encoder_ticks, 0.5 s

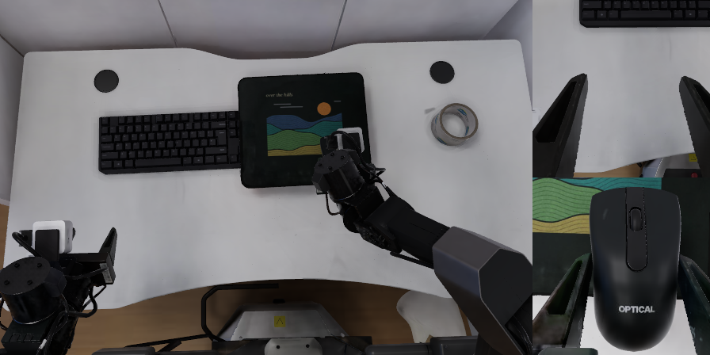R joints 41 117 -74 7 -28 27, 399 -87 139, 65 3 -76, 5 -100 0, 57. L joints 0 60 -41 17 0 -1, 251 331 260, 73 1 -68, 1 -100 0, 59. Camera 196 53 945, 21 0 -98, -1 -100 0
2515,3379,1208,2123,1730,2359,57,2048,2731,1582,2242,2049,2042,59

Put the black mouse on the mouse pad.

2495,3624,779,2302,1735,2360,42,2048,2731,1582,2242,2049,2042,60
